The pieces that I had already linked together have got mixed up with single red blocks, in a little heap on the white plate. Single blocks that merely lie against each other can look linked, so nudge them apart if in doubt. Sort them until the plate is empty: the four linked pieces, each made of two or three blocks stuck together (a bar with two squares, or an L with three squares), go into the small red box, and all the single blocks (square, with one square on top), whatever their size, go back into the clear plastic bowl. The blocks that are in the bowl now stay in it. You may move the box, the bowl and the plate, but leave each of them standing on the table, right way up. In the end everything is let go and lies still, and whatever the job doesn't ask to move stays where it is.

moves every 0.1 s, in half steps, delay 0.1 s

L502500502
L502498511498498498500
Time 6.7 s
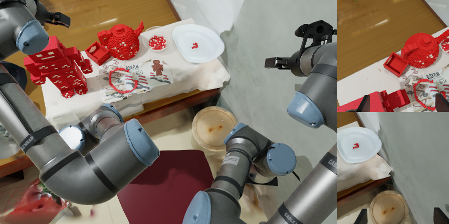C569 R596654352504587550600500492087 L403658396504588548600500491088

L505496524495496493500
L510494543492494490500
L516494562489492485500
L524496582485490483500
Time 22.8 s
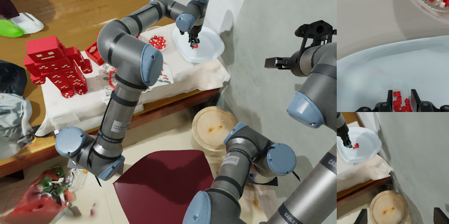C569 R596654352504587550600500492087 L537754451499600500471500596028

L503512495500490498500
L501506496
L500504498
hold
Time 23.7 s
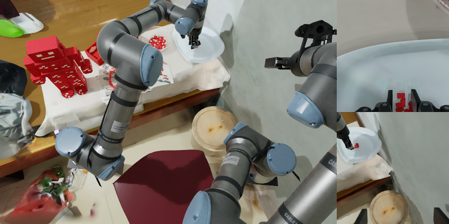C569 R596654352504587550600500492087 L538755450500600500466500594028

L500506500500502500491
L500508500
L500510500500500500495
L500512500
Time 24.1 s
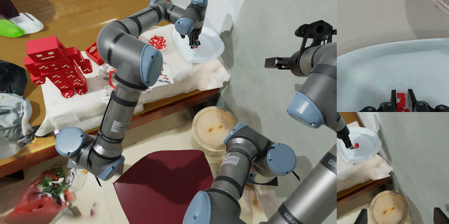C569 R596654352504587550600500492087 L538755450500600500467500594019

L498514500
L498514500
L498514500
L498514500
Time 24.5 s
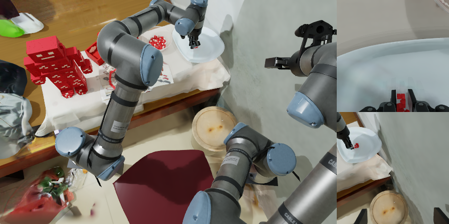C569 R596654352504587550600500492087 L538756450500600500467500594019

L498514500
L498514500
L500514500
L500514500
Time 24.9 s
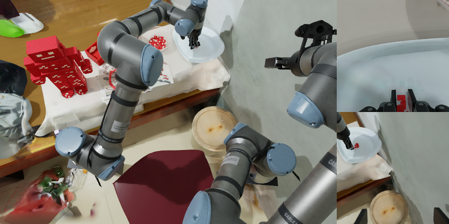C569 R596654352504587550600500492087 L538757450500600500467500594019

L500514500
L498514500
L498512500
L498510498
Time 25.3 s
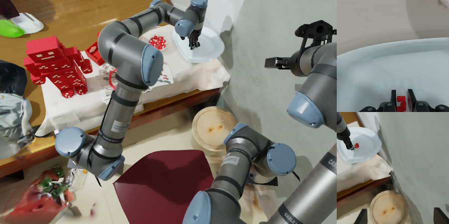C569 R596654352504587550600500492087 L538758450500600500467500594019

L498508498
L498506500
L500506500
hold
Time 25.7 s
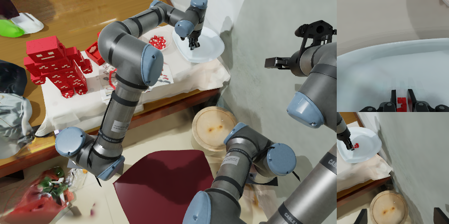C569 R596654352504587550600500492087 L538759450500600500467500594019

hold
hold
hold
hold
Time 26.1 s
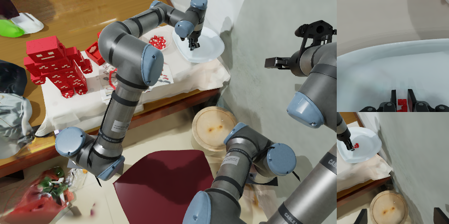C569 R596654352504587550600500492087 L538759450500600500467500594019

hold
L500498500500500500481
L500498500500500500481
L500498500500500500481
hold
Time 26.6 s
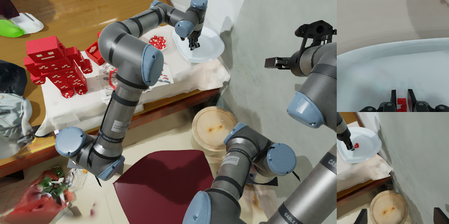C569 R596654352504587550600500492087 L538759450500600500467500594012

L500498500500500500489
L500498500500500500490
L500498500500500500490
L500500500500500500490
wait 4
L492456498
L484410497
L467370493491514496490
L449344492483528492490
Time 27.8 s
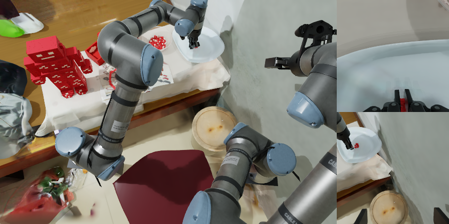C569 R596654352504587550600500492087 L537754450500600500467500594011

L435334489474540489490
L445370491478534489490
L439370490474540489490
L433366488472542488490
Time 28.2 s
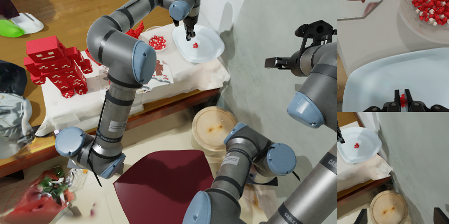C569 R596654352504587550600500492087 L530736449503599490481511598011

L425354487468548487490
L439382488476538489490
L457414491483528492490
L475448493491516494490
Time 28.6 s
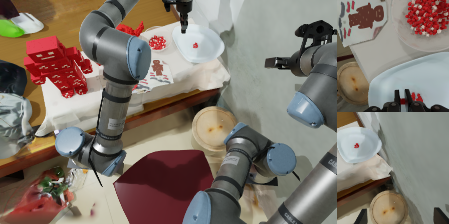C569 R596654352504587550600500492087 L522721447504597478499522597011

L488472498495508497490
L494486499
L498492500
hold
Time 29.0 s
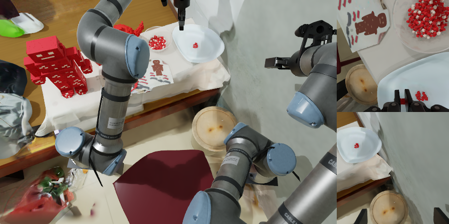C569 R596654352504587550600500492087 L520718447505597475503524597011

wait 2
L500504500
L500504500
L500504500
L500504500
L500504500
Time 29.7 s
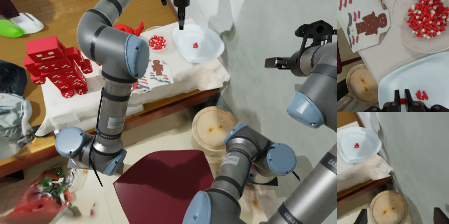C569 R596654352504587550600500492087 L520717447505597475503525597011

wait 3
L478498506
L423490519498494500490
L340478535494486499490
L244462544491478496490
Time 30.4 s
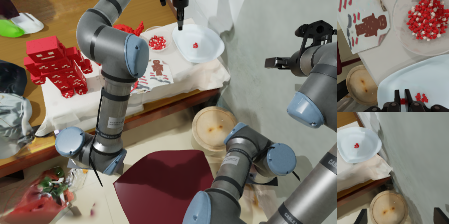C569 R596654352504587550600500492087 L516718448505597474501526597011

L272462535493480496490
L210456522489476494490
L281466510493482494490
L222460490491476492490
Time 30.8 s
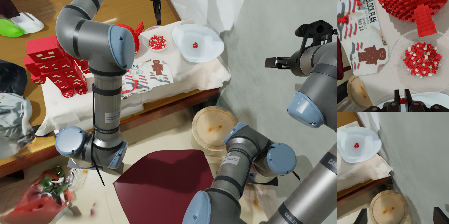C569 R596654352504587550600500492087 L485714453509595471493530595011

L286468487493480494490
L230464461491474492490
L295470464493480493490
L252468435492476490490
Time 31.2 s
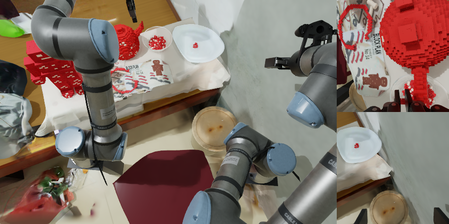C569 R596654352504587550600500492087 L455711451514594469485533593011

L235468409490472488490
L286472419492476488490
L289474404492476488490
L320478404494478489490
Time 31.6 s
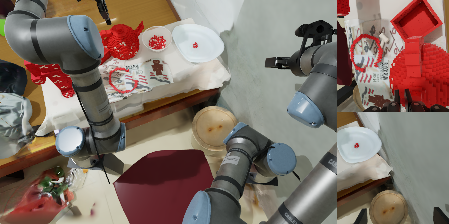C569 R596654352504587550600500492087 L427708442522592467477538590011

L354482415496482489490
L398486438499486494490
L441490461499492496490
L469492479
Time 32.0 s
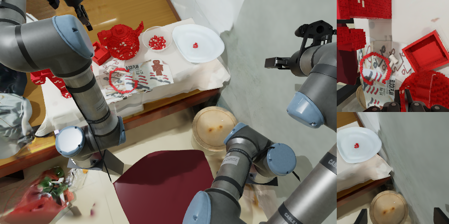C569 R596654352504587550600500492087 L410706433527590467472540587011

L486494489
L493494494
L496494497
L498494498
